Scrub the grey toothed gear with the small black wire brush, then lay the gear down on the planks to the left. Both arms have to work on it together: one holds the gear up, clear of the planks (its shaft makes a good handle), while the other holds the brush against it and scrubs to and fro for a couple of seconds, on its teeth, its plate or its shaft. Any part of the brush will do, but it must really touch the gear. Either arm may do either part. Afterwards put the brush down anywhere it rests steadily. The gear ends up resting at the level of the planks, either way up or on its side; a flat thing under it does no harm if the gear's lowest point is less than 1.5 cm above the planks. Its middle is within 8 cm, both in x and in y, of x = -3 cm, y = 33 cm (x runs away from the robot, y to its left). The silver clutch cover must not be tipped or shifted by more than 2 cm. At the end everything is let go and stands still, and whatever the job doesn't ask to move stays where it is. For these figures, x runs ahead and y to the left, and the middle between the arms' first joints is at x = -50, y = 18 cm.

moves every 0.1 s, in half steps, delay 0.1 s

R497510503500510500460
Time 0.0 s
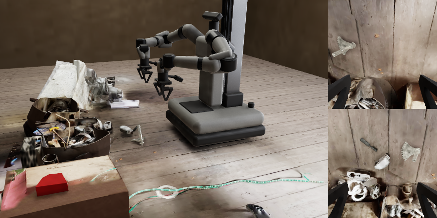C520 R468628736497600499533500405089e507572812 L496630657500600501534501406090e573573621

R494516504500518500460 L501504496
R492538510498536499462 L501504496
R488552515496550499483e519482517 Le499468504
R486566521497560497500e520482515 Le497462503
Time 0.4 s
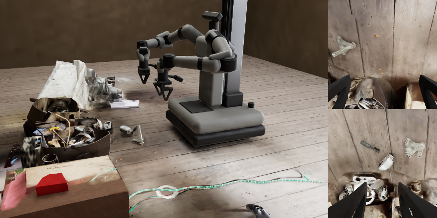C520 R466635737498600498508498400037e508573814 L497631659501600503533502406090e573572621

R483564524499564497500 L495494490
R476558521497564501500 L489508500494500504460
R488566517496562499500 L491530520493504502460
R494574517496562494500 L476554555485510505470e459522513
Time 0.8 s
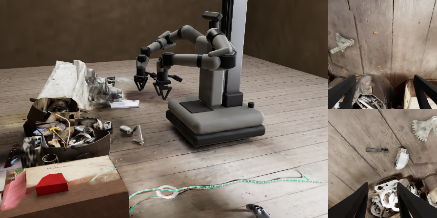C520 R461648741498600498462497408037e511574816 L494631657497600498534499406055e570572623

R488570517497564497500 L465570581480514508491e440536521
R487566514496564499500 L453574598478518514500
R488570511495562496500 L445574597476518515500
R487572512495562496500 L450582599475518512500e416558553
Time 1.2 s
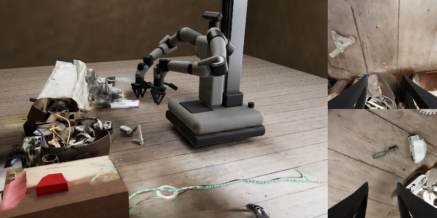C520 R458662746498600497424496435037e512582815 L484645672488597481527485405045e558582628

R488570511495564496500 L456592601475518510500e414546563
R491570507493564495500 L446580593473520516500
R491570507493564495500 L437570595474520519500
R487568508494564498500 L449580592474520514500e422532591
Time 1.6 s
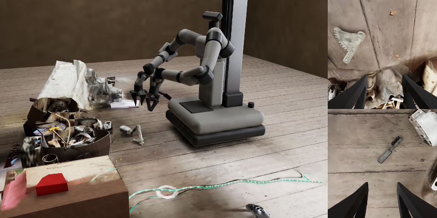C520 R455677750498600495403497477037e512594811 L473661689476591466521470407045e544595642

R485568507494564498500 L463592589473520510500e428522598
R488570504493562495500 L457580555482518510500
R492572506493560495500 L453570530490512511500
R496576499492544497500 L476562502492510504500
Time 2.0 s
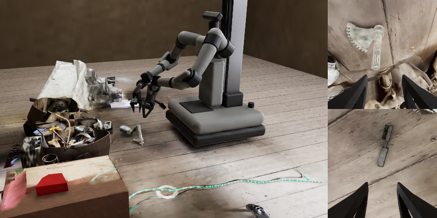C520 R451691754497600494403498522037e514608805 L464678701469584456517459410045e534602656

R499582496495530496500 L494550494496508501500e486494521
R505566493497516497500 L498524495496510501500e487482508
R500542489 L494504498495510502500
R491514490 L488492498497508503500
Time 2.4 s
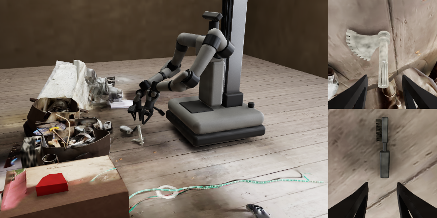C520 R453705754499600493407502536037e517618798 L465686700470584456515458410045e532603660

R488500498 L494498498497508503500
R487492500 L497502497497508503500
R488494498 L499502497497508501500
R488494498 L498502495
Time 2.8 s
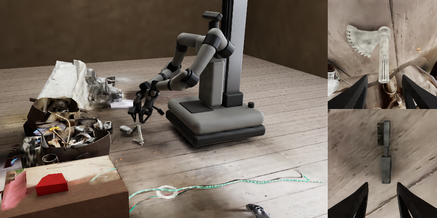C520 R453706754499600493407502536037e517619797 L465685701469584456514459410045e532602660

R490494499 L497500497
R494496500
R496498499
hold
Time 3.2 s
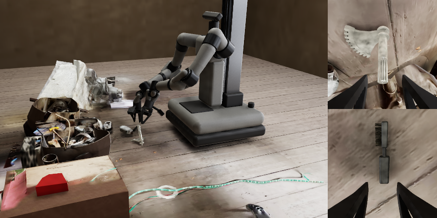C520 R452706754498600493407501536037e517619797 L465685700468584456513458410045e531602660

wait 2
R496518494 L491510497
R493538491 L484522492499500502500
R497542490 L482536485
R499532491 L483542481
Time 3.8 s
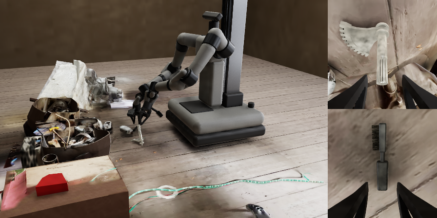C520 R451711753498600493407501536037e517621794 L461688698466583455514457411045e530602662

R497522497 L490542482
R500518500 L492536487
R500512500 L492522493
R503508499 L494516498
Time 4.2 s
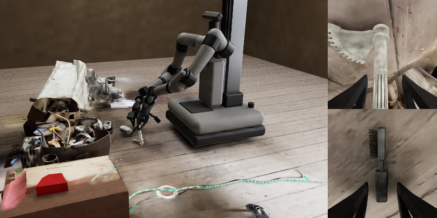C520 R450715753497600493407500536037e517622791 L458695694466583455514457411045e530604665

R501506498 L499508502501500498460
R500504500 L503504503501500498460
L503502503500500500470
L502502501500500500485
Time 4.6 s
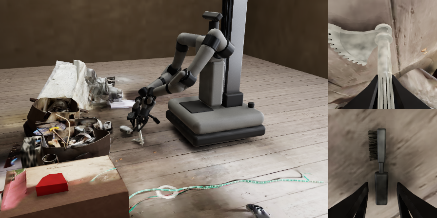C520 R450715752497600493407500536037e517623791 L458696694466583455513457411016e529604666

R502502501500500500463 L502502501500500500485
R500502500500500500463 L502502501500500500485
R500502500500500500477
R502502501500500500492
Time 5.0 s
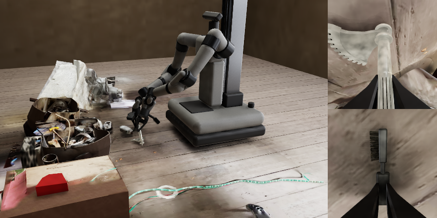C520 R450715752497600492407500536010e517623791 L458696694466583455513457411016e529604666

R502502501500500500491
R502502501500500500491
L503488499
L502472501
L504452501508494503490
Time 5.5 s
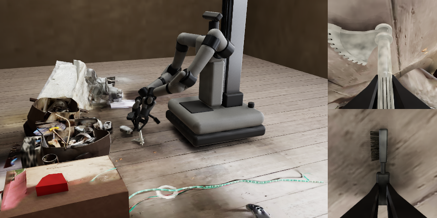C520 R450715752497600492407500535010e517623791 L460696695467584456513458410016e531604664

L503436499513488507490
R503486499 L503444491524474515490
R503470499 L508460488533464520490
R497446490494496504491 L525482490540460520490
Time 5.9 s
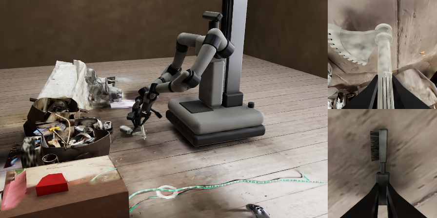C520 R450713752495600492406498535010e518622793 L461686696465587466529476408016e537604655

R495432485487492508491 L529490495544460520490
R490436463474482520491 L533492503548460521490
R486450455467474529491 L528488504548460521490
R490462444461468533491 L525486502546460520490
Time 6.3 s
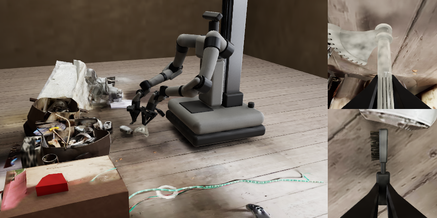C520 R446699744482595474404489524010e522621800 L469686697461591484556510418016e550609645

R492466438458468534491 L521482501545460522490
R486462438458468536491 L523484506547460523490
R486460436458468534491 L525484509549460523490
R482460436458470534491 L523484506547460523490
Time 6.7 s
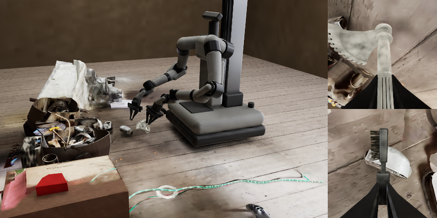C520 R443691731470575442406467506010e528624803 L474684697450586500573542446016e564614642

R478458435458470536491 L524482504547460523490
R492454432457470538491 L523482506545462522490
R500448434457470538491 L521480507541466521490
R517450446463474534491 L511482506530474517490
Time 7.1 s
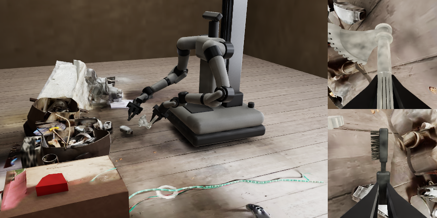C520 R443684718471545416416445500010e529627798 L480683698437577510575563483016e577620642

R534462457471478528491 L503482503521482514490
R533484473483488517491 L494482500511492510490
R521500488494496506491 L489480500504498508490
R508504496 L485480499502498505490
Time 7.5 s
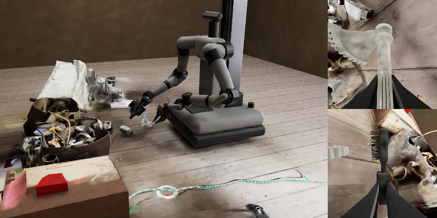C520 R449679712474529408424435500010e528630794 L483683699434574511574567494016e582622644

R503500499 L485480501502500505490
R499496497 L485478501502500507490
R496496499 L485478499502500507490
L488484498
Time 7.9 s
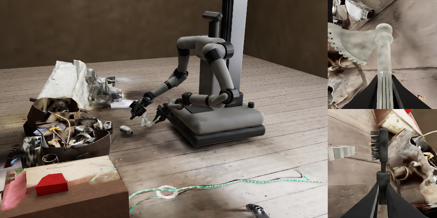C520 R449680712475529408424435500010e529630794 L482682699433573511573568494016e582622644

R497496497 L492490497
L496496499
hold
hold
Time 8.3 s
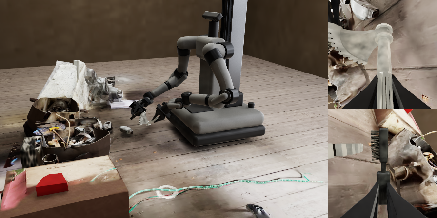C520 R450680712475529408424435500010e529630794 L481681698432572511572569495016e582622644

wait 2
R510502501
R519502500
R525512502
R525530509
R521530507
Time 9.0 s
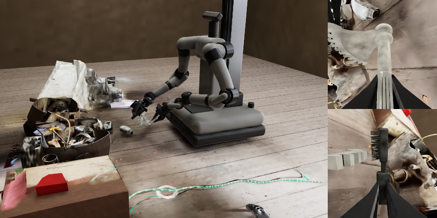C520 R452680711474528408425434501010e531631794 L481681698432572511572569495016e582622644

R516524508
R520506498
R531494490
R532490486
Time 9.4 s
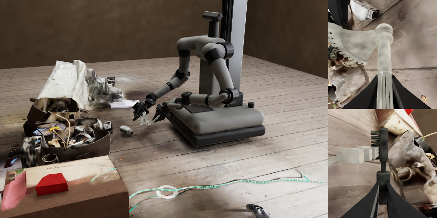C520 R455681711474527407426433502009e533631795 L481681698432573512573569495016e582622644

R528496493501498496492
R514510503501498496491
R504522508501498496491
R490534516
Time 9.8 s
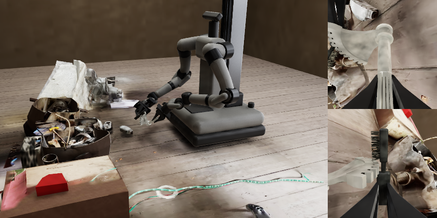C520 R456680710474527407426433502010e534631796 L481681698432573512573568495016e582622644

R482540521
R483534519
R488528515 L497496501
R503510503 L498496499
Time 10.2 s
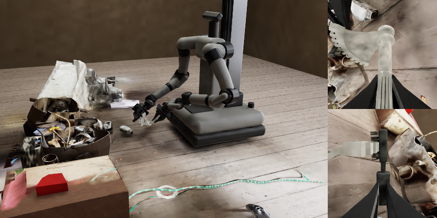C520 R453685713474527407425434502010e531631793 L481681699433573512573568495016e582622644

R516500497 L496498499
R527486488 L498498499
R537484485
R537488485
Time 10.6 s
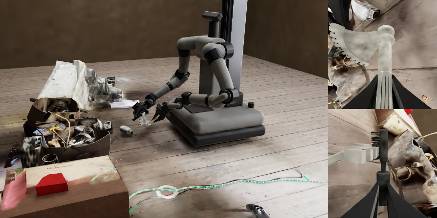C520 R455681711473527408426432501009e532631795 L481681698432572512572569495016e582622644

R530494492501498496492
R515510501501498496492
R506522508501498496491
R490534516
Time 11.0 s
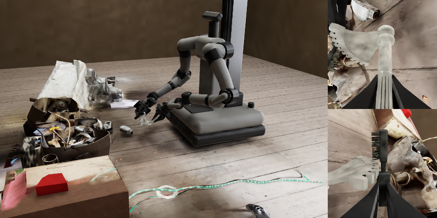C520 R456679710473526407426433502010e533631796 L481681699432572512572569494016e582622644

R482540521
R483538519
R489528513
R503510503
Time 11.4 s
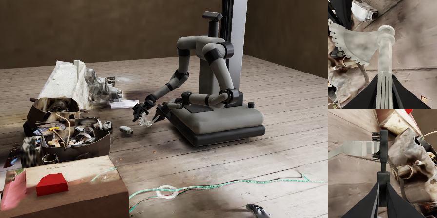C520 R452685714474527407426433502009e531631793 L481681699432573512573569495016e582622644

R515498495
R528486486
R537482485
R536488487
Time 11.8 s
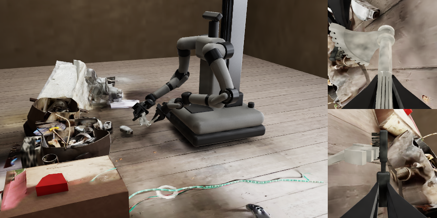C520 R455681711473527407427432502009e532631794 L481681698432572512572569495016e582622644

R530494492
R515510501
R506522508502498494491
R490534516502500494491
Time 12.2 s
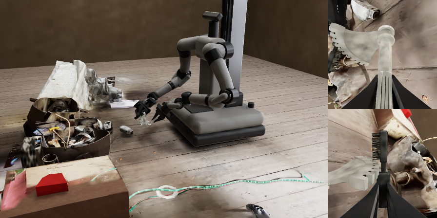C520 R456680710473527407426433502010e533631796 L481681699432572512572569495016e582622644

R483540519501498496491
R485536520
R489528513
R502508501503498499492
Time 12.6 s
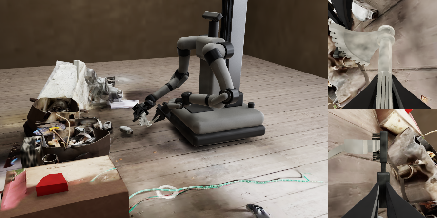C520 R452685714474526407425434502010e531631793 L481681699432573512573569495016e582622644

R517500495504498499491
R527486488503498499491
R535482485501498496491
R534488487
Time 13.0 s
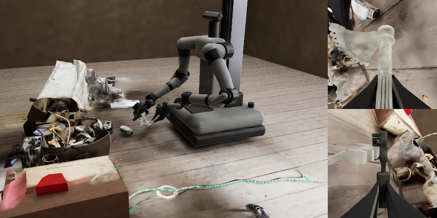C520 R455681711473527407426432502010e532631795 L481681698432572512572569495016e582622644

R529494491
R514510503
R506520508
R490534516
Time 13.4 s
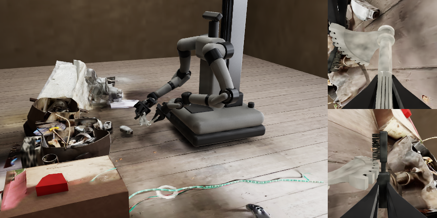C520 R456680710473526407426433502010e533631796 L481681699432572512572569495016e582622644

R482540521
R483536519
R490526511
R501508503
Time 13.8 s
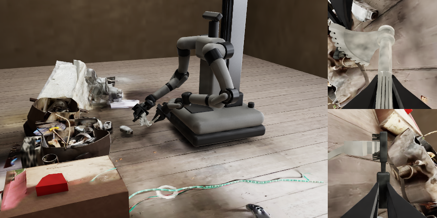C520 R453685713474526407425434502010e530631793 L481681699432573512573568495016e582622644

R515500495
R509480493
R500474494
R482468498 L503502503
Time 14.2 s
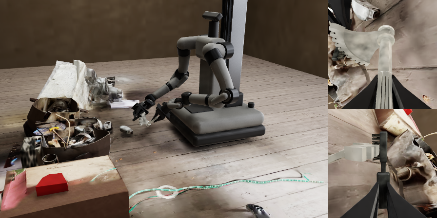C520 R452681712474527407426433501010e530631794 L481680698432572512572569495016e582622644

R466466501 L504504501
R473480503 L504504501
R487488502 L504504501
L504504501
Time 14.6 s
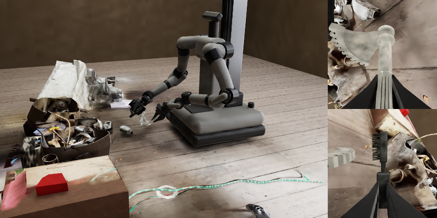C520 R448676711474527407426433501010e528629795 L481680698432572512572569495016e582622644

R503506503 L504504501
R502508505 L502502501
R502508505
R503504503
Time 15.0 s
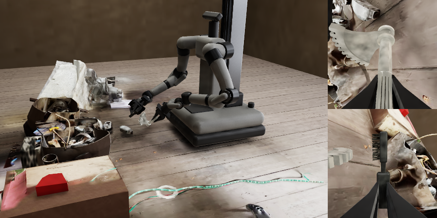C520 R448676711475527407426433501010e528629795 L481680698432572512572569495016e582622644

R501504503
hold
hold
hold
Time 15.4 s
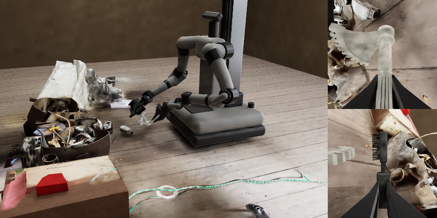C520 R448677712475528407425434501010e528628796 L481680698432572512572569495016e581621643

R499498502504500499491 L498502487495500490490
R496498505510498497491 L494504475491498482490
R507510515527494495491 L484502443483498469490
R519526524544490490491 L474502423477498456490
R532536535555488488491 L466504403470498447490
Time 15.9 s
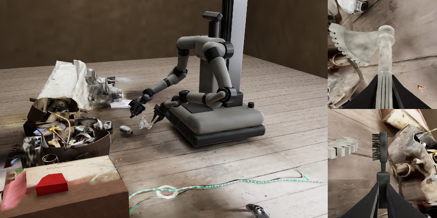C520 R450680714479545413422439487010e528625800 L480682690449586504585551489016e575618641

R542548542562488486491 L465500401470500447490
R544548543564486486491 L468498404470500445490
R540548544565484489491 L468496404471498443490
R536544542563484488491 L466496403471498443490
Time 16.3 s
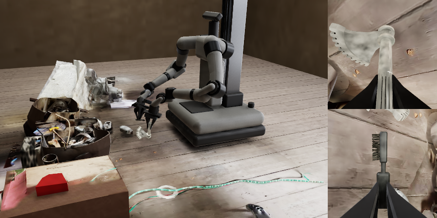C520 R459690722493576436418459460010e526619807 L475684673482597486597515481016e561611639

R535540540563486488491 L467494406471498443490
R529540538558488491491 L472502416474498448490
R525540532552488491491 L474508428476496453490e398454562
R514548515534492495491 L486528455484498467490e417464562
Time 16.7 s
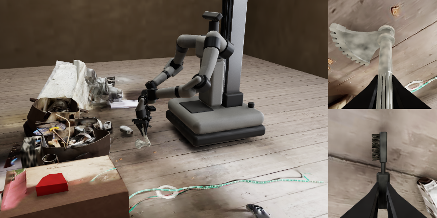C520 R468700731507597475421490440010e521616805 L470686654519592466595475483016e543605646

R504556508522496499491 L490534475492498480490
R499546502510498501491 L491534497499500491490
R500530494 L497530501
R494516494 L507524498
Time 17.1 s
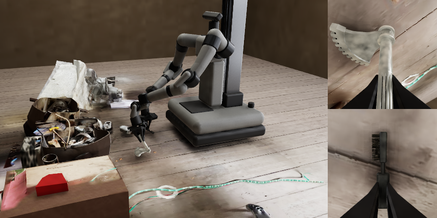C520 R470711733511599489422502437010e520619799 L467693650530587461591462485016e531602657

R493514495 L508518494e484486516
R491506495499500504529 L508510490499498497530e483480511
R492502493499500504529 L503500492498496499530
R492498493499498504523 L500496494500496500525
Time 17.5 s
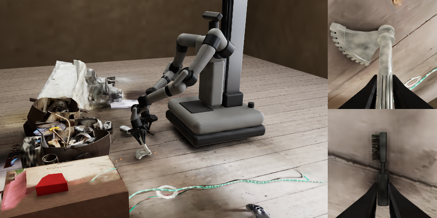C520 R470713733511599489422502437033e520620798 L467695650529587460591463484039e529601660

R492498497499498504505 L510504495501496496506
R492480497 L508490496
R492464497 L500476500
R496430499 L480436503
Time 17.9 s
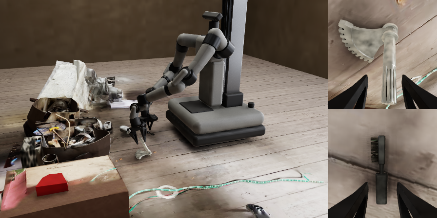C520 R470710732509599488423499436037e519618799 L466693651529587461592463485044e528598660

R496408505 L464408511e480440497
R492418506 L468418508e478440503
R495444507 L477440498
R502474507 L498474495
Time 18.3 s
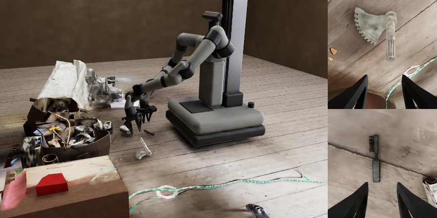C520 R468695732508599488423499436037e518613804 L457676653527588460592464484044e525591660

R502492505 L512500496499496496500
L515506495
L515506495
L512504496
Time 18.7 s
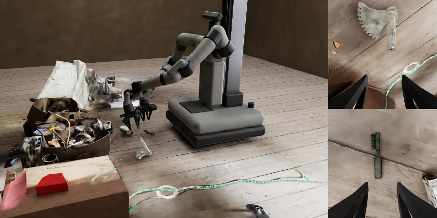C520 R469694732508599488423499436037e518612805 L457675653527588460592464484044e525589660

L513504494
L510504495
L506502496
hold
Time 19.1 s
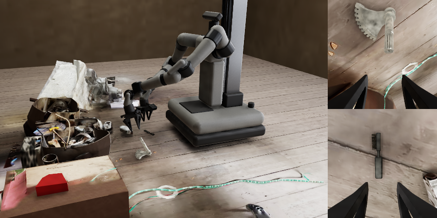C520 R469694732509599488423499437037e518612805 L458676653529587461592463485044e525589660

hold
hold
hold
hold
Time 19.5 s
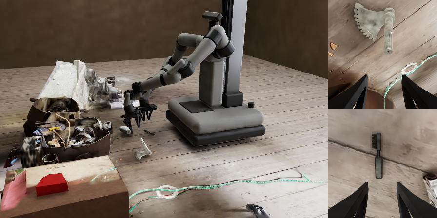C520 R469694732509599488423500437037e518612805 L459676653529587461592463485044e525589660

hold
hold
hold
hold
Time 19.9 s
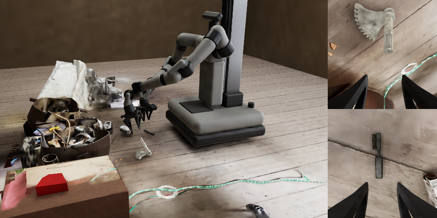C520 R469694732509599488423500437037e518612805 L459676653529587461592463485044e525589660

hold
hold
hold
hold
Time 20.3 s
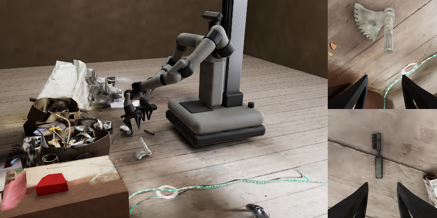C520 R469694732509599488423500437037e518612805 L459676653529587461592463485044e525589660

done
